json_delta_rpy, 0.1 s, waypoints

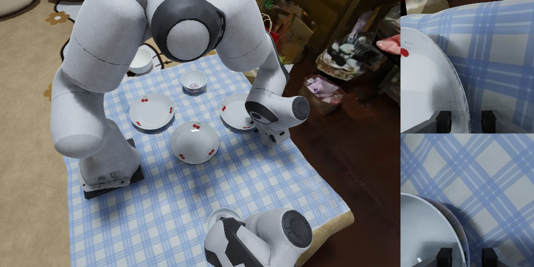R 299 17 41, -18 14 -97, 75 -63 -23, 27. L 539 355 23, -7 42 -91, 16 -89 -43, 28. Camera 151 -3 774, 19 47 -86, 93 -37 0

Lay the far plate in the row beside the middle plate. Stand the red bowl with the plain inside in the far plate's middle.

{"right": {"position": {"x": -0.7, "y": -1.3, "z": 2.4}, "rotation": {"roll": -0.1, "pitch": 0.0, "yaw": 0.0}, "grip": 0.38}, "left": {"position": {"x": -0.2, "y": -1.5, "z": 3.4}, "rotation": {"roll": -0.3, "pitch": 0.4, "yaw": -0.2}, "grip": 0.38}}
